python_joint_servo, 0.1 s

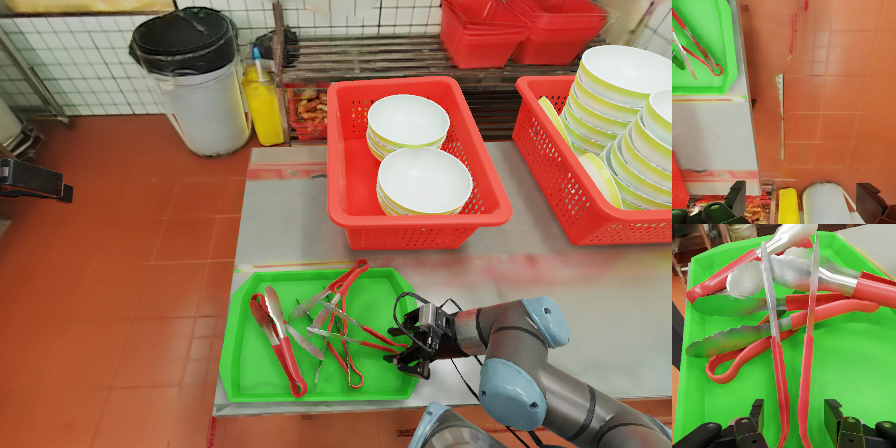R joints 55 -107 159 -123 -54 67, 283 -141 34, 13 63 -76, 96 -28 -7, 53. L joints 73 -127 112 -104 -83 -15, 374 364 424, 49 -1 -87, 0 100 -1, 88. Camera 77 -17 745, 60 -2 -80, -3 -100 0
right.servo_j([0.964, -1.874, 2.773, -2.147, -0.936, 1.165])
right.gripper.move(0.053)
left.servo_j([1.280, -2.211, 1.953, -1.811, -1.440, -0.255])
left.gripper.move(0.088)

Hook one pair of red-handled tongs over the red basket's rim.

right.servo_j([0.966, -1.871, 2.773, -2.151, -0.936, 1.167])
right.gripper.move(0.054)
